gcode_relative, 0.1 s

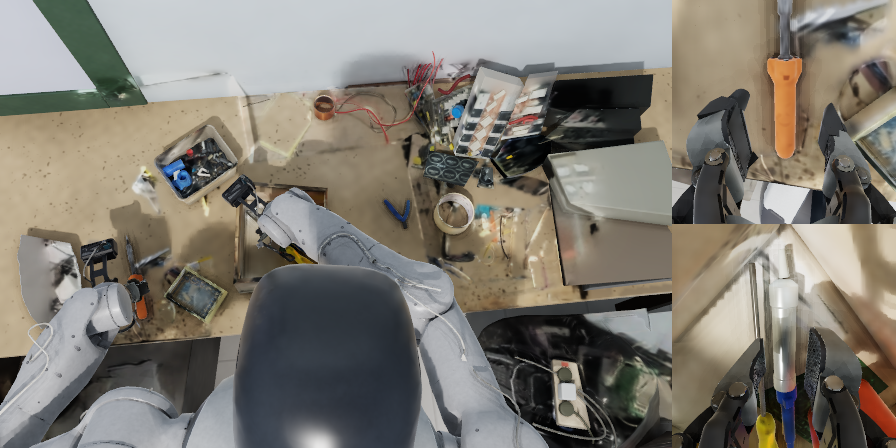R 474 154 37, 26 28 -92, 79 -62 4, 29. L 287 439 59, 35 14 -93, 36 -93 0, 48. Camera 68 -15 1306, 31 1 -95, 7 -100 1

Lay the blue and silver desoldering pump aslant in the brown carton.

T1 G91 G1 X0.0 Y0.0 Z0.0 A0.0 B0.0 C0.0 S29.9
T2 G91 G1 X0.0 Y0.0 Z0.0 A0.0 B0.0 C0.0 S48.3
